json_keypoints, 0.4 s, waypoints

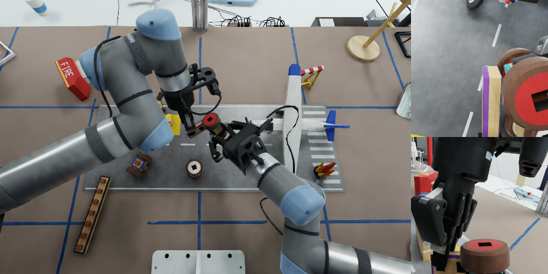R 459 -54 135, 73 52 -45, 63 -76 15, 32. L 464 21 109, -31 -15 -94, -89 -30 35, 16. Camera 226 -18 691, 35 -1 -94, -1 -100 1
{"right": {"points": [371.4, -116.2, 188.7, 442.7, -34.5, 131.2, 475.3, -73.9, 138.9]}, "left": {"points": [501.5, 39.7, 221.3, 447.7, 15.9, 115.1, 479.9, 26.6, 102.6]}}

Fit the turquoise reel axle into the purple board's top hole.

{"right": {"points": [371.5, -116.3, 189.0, 452.9, -46.7, 133.9, 465.5, -61.9, 136.8]}, "left": {"points": [495.7, 38.3, 226.7, 440.6, 9.4, 123.7, 455.1, 19.9, 114.9]}}
